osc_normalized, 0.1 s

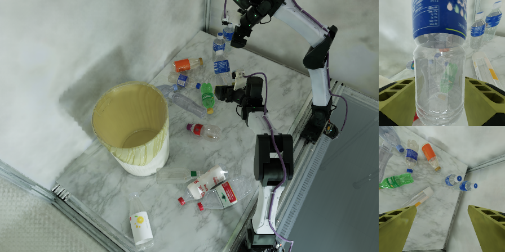R 466 -319 292, 47 -16 -87, 33 -88 34, 90. L 404 -130 181, 89 -33 -33, -43 -84 -33, 60. Camera 128 518 1029, 29 -42 -86, -83 -56 -1

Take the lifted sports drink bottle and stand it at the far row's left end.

[-0.047, 0.069, 0.016, 0.147, 0.019, -0.113, -0.96, 0.001, -0.001, 0.003, 0.000, 0.000, 0.000, -0.15]
